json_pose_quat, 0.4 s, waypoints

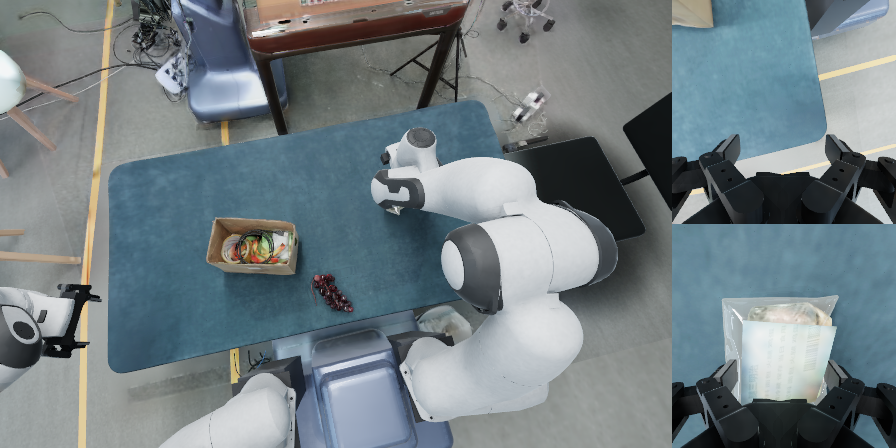R 535 -282 40, -1 0 -100, 15 -99 -1, 85. L 279 541 287, -4 1 -100, -97 23 4, 85. Camera 160 0 1022, 30 -6 -95, -20 -98 0
{"right": {"position": [0.535, -0.282, 0.040], "rotation": [0.002, -0.997, -0.076, 0.005], "gripper": 0.085}, "left": {"position": [0.279, 0.541, 0.287], "rotation": [0.014, 0.619, -0.785, -0.016], "gripper": 0.085}}

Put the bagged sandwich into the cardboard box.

{"right": {"position": [0.545, -0.283, 0.032], "rotation": [0.003, -0.997, -0.076, 0.003], "gripper": 0.028}}
